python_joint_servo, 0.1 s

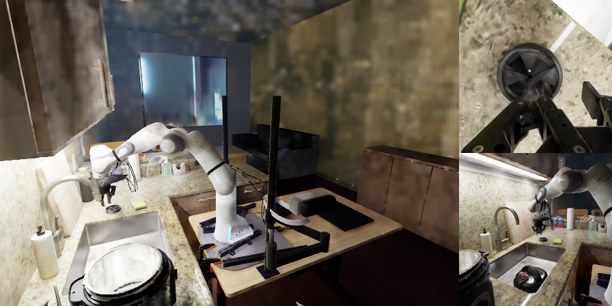R joints -27 37 -7 -84 5 121 19, 602 -385 227, 0 0 -100, 80 59 0, 36. Camera 448 1038 834, -40 -89 -24, -91 41 0
arm.servo_j([-0.472, 0.639, -0.124, -1.466, 0.093, 2.109, 0.333])
arm.gripper.move(0.036)

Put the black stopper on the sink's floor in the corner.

arm.servo_j([-0.473, 0.653, -0.124, -1.472, 0.096, 2.131, 0.329])
